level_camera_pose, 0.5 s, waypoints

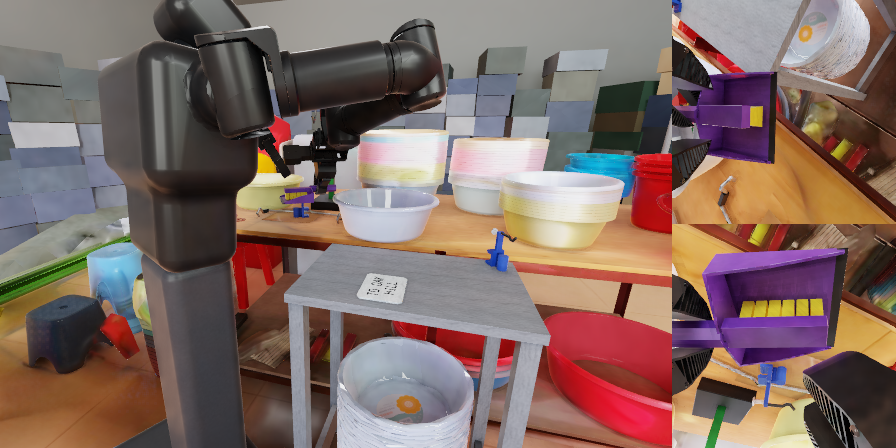R -55 187 1068, -18 70 69, -18 -71 68, 22. L -157 135 1040, 49 86 14, -26 -1 97, 42. Camera 360, 0 28 96, 100 0 0
R486547517482570569482429568022 L461534510549586514474499597042

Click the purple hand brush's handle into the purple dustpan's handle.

R532543533492574566499433575000 L460533510549586514474499597043
